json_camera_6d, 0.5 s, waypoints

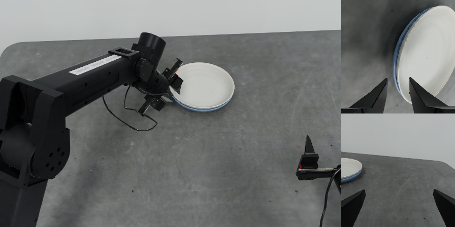R 327 54 550, 5 -69 72, 99 -5 -13, 90. L 9 -47 761, 44 24 87, 62 -78 -10, 27. Camera 615, 0 -64 -77
{"right": {"position": [0.327, 0.054, 0.550], "rotation": [-0.125, -0.722, -0.681, 0.991, -0.053, -0.126], "gripper": 0.090}, "left": {"position": [0.009, -0.047, 0.761], "rotation": [-0.650, -0.581, 0.490, 0.619, -0.779, -0.103], "gripper": 0.027}}

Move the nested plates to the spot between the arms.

{"right": {"position": [0.327, 0.054, 0.550], "rotation": [-0.125, -0.722, -0.681, 0.991, -0.053, -0.126], "gripper": 0.090}, "left": {"position": [0.026, -0.034, 0.795], "rotation": [-0.649, -0.582, 0.490, 0.620, -0.778, -0.104], "gripper": 0.028}}
